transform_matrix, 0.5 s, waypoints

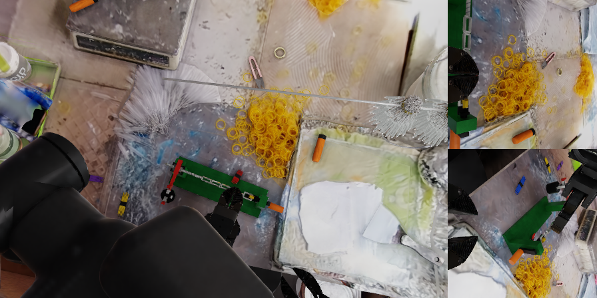R 152 -194 110, 17 80 -57, 98 -21 0, 29. L 210 44 122, 72 27 -64, 36 -93 2, 0. Camera 144 18 1229, 12 11 -99, 67 -74 0
right matrix: 0.120 0.977 0.174 0.152 0.562 -0.212 0.799 -0.194 0.818 0.002 -0.575 0.110; gripper: 0.029
left matrix: 0.595 0.363 0.717 0.210 0.245 -0.931 0.269 0.044 0.766 0.016 -0.643 0.122; gripper: 0.000

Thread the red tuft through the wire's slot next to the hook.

right matrix: 0.120 0.977 0.174 0.152 0.563 -0.211 0.799 -0.194 0.818 0.002 -0.575 0.110; gripper: 0.030
left matrix: 0.861 0.004 0.509 0.224 -0.059 -0.992 0.109 0.071 0.505 -0.124 -0.854 0.170; gripper: 0.030
